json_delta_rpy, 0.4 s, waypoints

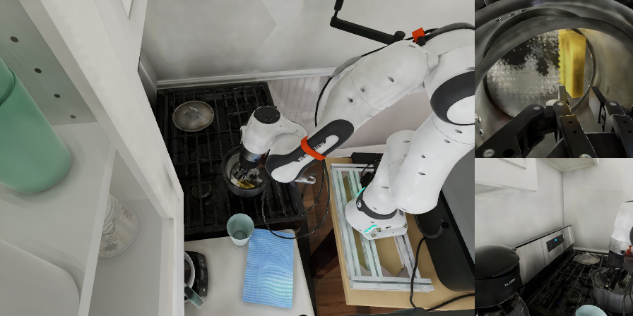R 468 -84 102, 17 0 -99, 54 84 9, 29. Camera 466 410 966, 3 -55 -83, -100 -5 0

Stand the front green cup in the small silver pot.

{"arm": {"position": {"x": -11.1, "y": 75.2, "z": 93.3}, "rotation": {"roll": 1.8, "pitch": 0.8, "yaw": 15.8}, "grip": 0.42}}
